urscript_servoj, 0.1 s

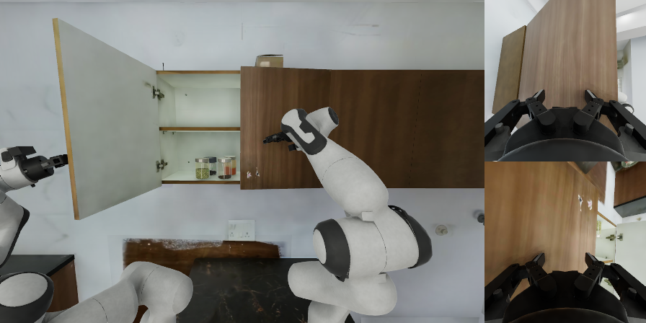R joints -5 -53 6 -123 49 130 87, 382 -154 889, 79 53 -30, -58 81 -8, 85. L joints -23 -76 60 -109 -48 85 16, 141 568 853, 40 -85 33, -91 -41 5, 85. Camera -577 21 919, 99 -3 -14, -3 -100 0
servoj([-0.0885, -0.9309, 0.0997, -2.1503, 0.8543, 2.2704, 1.5131]) # right
rq_move(1) # right
servoj([-0.4051, -1.3230, 1.0549, -1.8955, -0.8361, 1.4791, 0.2853]) # left
rq_move(1) # left

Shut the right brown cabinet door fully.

servoj([-0.0889, -0.8623, 0.0910, -2.1358, 0.8781, 2.3037, 1.5050]) # right
rq_move(0) # right
servoj([-0.3489, -1.3371, 1.0433, -1.9334, -0.8479, 1.4845, 0.2791]) # left
rq_move(0) # left
